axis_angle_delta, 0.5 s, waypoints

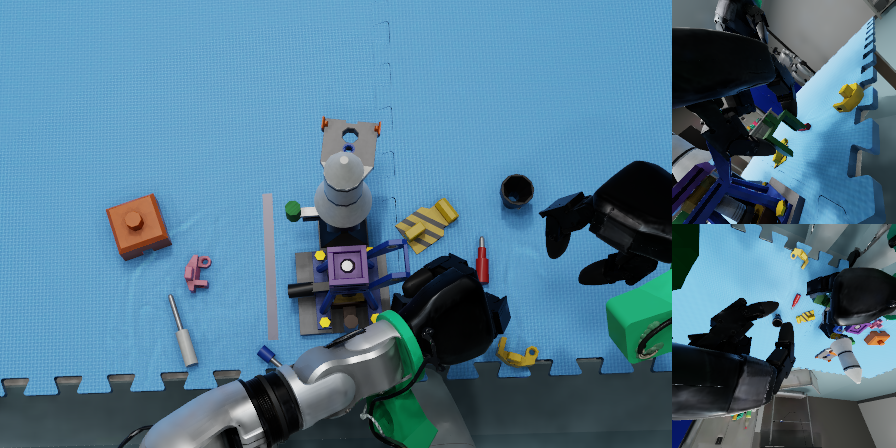R 285 -209 188, -14 34 -93, 67 72 16, 25, tips -3 66 134, -3 99 132, -43 38 56. L 280 -101 68, 65 -3 -76, 6 100 0, 47, tips 8 -58 135, 6 -111 136, -37 -38 67. Camera 79 29 1040, 29 -2 -96, -7 -100 0

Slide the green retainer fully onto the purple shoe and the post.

right position: 0.0 0.0 0.0; rotation: -0.36 0.89 -0.27 0.1; gripper: 3.2; thumb: 0.0 0.1 0.0; index: 0.0 -0.1 0.0
left position: -2.5 2.4 7.3; rotation: -0.54 0.60 0.58 15.5; gripper: 0.0; index: 0.0 0.0 0.0
